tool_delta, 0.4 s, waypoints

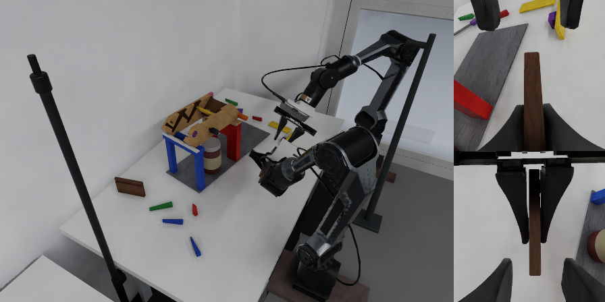R 176 602 802, -52 78 -35, -85 -43 31, 33. L 137 658 770, 7 45 89, 85 43 -29, 10. Camera 775, 0 63 78, 100 0 0

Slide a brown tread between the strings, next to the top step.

R500499545500500500499 L500500500500500500490
